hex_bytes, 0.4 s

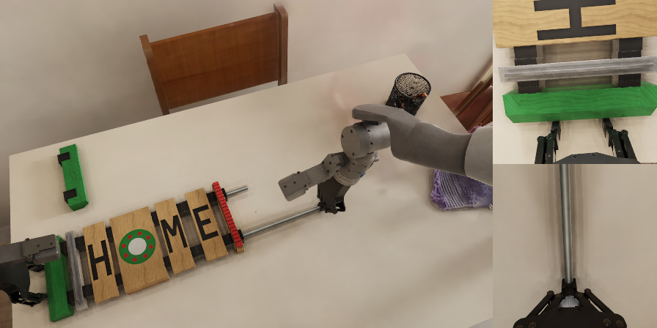R 175 800 379, -16 99 -6, -36 0 93, 0. L -425 794 206, 22 97 12, 36 3 -93, 55. Camera 811, 0 85 53, 100 0 0

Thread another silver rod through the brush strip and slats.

903801833800800800FFF8008008008008008003B2
